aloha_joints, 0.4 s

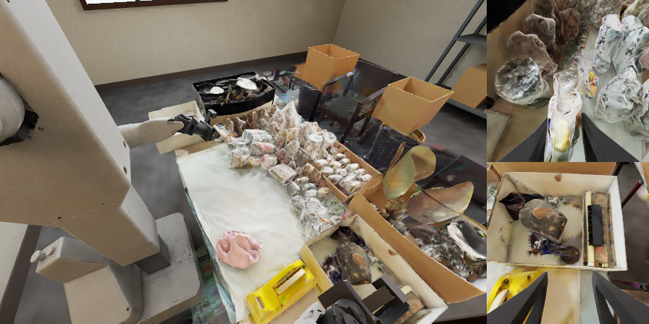R joints -30 -90 59 100 -91 -20 -7, 554 -555 192, 66 4 -75, 7 -100 0, 49. L joints -17 14 -8 -120 38 43 -42, 484 256 111, 73 21 -65, 28 -96 1, 32. Camera 298 -517 721, 28 64 -72, 92 -40 0
[-0.303, 0.253, -0.140, -2.089, 0.661, 0.746, -0.739, 0.36, -0.524, -1.566, 1.030, 1.738, -1.581, -0.343, -0.127, 0.54]

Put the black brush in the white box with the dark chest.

[-0.371, 0.302, -0.075, -2.301, 0.730, 0.906, -0.722, 0.24, -0.524, -1.566, 1.030, 1.738, -1.581, -0.343, -0.127, 0.55]
